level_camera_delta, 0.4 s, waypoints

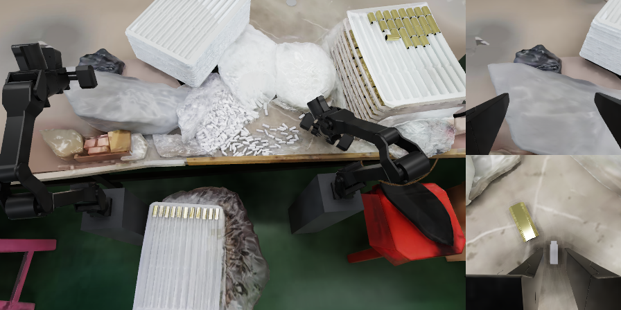R 341 972 485, 23 92 33, 83 -1 -56, 20. L -493 701 556, -6 65 76, 100 1 8, 86. Camera 989, -1 92 38, 100 1 0

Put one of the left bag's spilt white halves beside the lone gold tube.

R472467515500494500496 L500500500500500500500
